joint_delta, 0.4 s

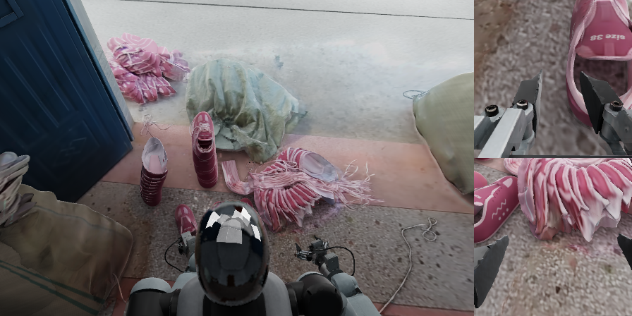R joints -117 49 43 114 31 -2 -6, 303 -339 282, 79 21 -57, 27 -96 2, 92. L joints 74 -80 -6 -92 -32 19 -55, 380 243 137, 57 41 -72, 40 -90 -19, 33. Camera -105 5 1588, 55 -4 -83, -6 -100 1

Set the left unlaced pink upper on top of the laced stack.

L439500522617475443522499
